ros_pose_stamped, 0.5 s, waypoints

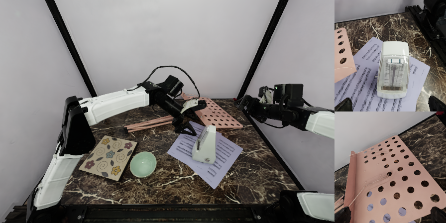R 383 -368 205, 83 19 -53, -13 -85 -51, 95. L 279 -114 194, -22 -78 -59, -97 26 2, 89. Camera -86 1 580, 76 1 -65, 0 -100 -1
right_pose: {position: {x: 0.3830, y: -0.3675, z: 0.2048}, orientation: {x: -0.855, y: 0.182, z: -0.440, w: 0.205}}
right_gripper: {position: 0.0954}
left_pose: {position: {x: 0.2787, y: -0.1137, z: 0.1940}, orientation: {x: 0.547, y: -0.704, z: 0.269, w: 0.364}}
left_gripper: {position: 0.0887}

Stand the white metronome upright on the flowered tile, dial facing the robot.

right_pose: {position: {x: 0.3830, y: -0.3675, z: 0.2049}, orientation: {x: -0.855, y: 0.182, z: -0.440, w: 0.205}}
left_pose: {position: {x: 0.2527, y: -0.1833, z: 0.1494}, orientation: {x: 0.525, y: -0.717, z: 0.264, w: 0.376}}
left_gripper: {position: 0.0881}
